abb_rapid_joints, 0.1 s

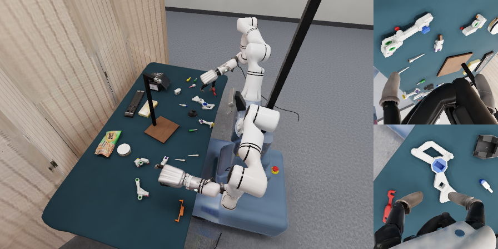R joints 20 -54 -9 -100 -105 65 -14, 261 -315 113, 9 9 -99, 77 62 13, 39, tips 14 91 125, 5 127 151, -8 77 94, -25 82 78, -43 76 77. L joints -9 -64 0 -94 88 82 6, 327 375 168, 30 -62 -73, 91 -4 41, 100, tips 29 68 141, 40 161 142, 34 76 79, 51 74 70, 61 81 51. Camera 133 785 1053, 15 -63 -76, -97 -24 0
T_ROB_R: MoveAbsJ [20.2,-54.2,-9.0,-99.6,-104.5,64.8,-13.7], vmax, fine, tool0;
T_ROB_R: g_MoveTo 39.4;
T_ROB_R: Set_thumb [13.6,91.4,125.4];
T_ROB_R: Set_index [4.5,127.0,151.5];
T_ROB_R: Set_middle [-8.0,77.4,93.8];
T_ROB_R: Set_ring [-24.7,81.6,77.5];
T_ROB_R: Set_little [-43.2,75.6,77.0];
T_ROB_L: MoveAbsJ [-9.4,-63.7,0.2,-94.2,88.4,81.9,6.1], vmax, fine, tool0;
T_ROB_L: g_MoveTo 100.0;
T_ROB_L: Set_thumb [28.5,67.9,140.9];
T_ROB_L: Set_index [40.1,160.8,142.4];
T_ROB_L: Set_middle [34.2,75.6,78.6];
T_ROB_L: Set_ring [50.9,74.4,69.8];
T_ROB_L: Set_little [60.8,80.5,51.3];

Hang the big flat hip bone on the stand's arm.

T_ROB_R: MoveAbsJ [28.6,-55.7,-8.8,-98.6,-102.6,54.8,-14.1], vmax, fine, tool0;
T_ROB_R: g_MoveTo 37.3;
